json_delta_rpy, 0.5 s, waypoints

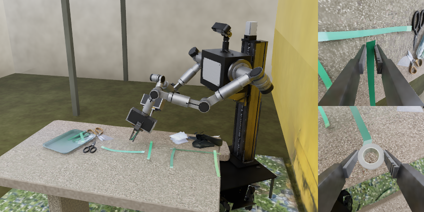R 489 -133 82, 51 35 -79, 57 -82 0, 41. L 642 94 76, 38 -20 -90, 73 -53 43, 13. Camera 1026 1618 851, -32 -88 -34, -94 34 0

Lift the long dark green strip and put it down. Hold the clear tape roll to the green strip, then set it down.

{"right": {"position": {"x": 0.5, "y": -0.2, "z": 0.2}, "rotation": {"roll": 0.0, "pitch": -0.1, "yaw": -0.1}, "grip": 0.38}, "left": {"position": {"x": -5.9, "y": 7.4, "z": -28.2}, "rotation": {"roll": 0.1, "pitch": 0.4, "yaw": 0.0}, "grip": 0.06}}
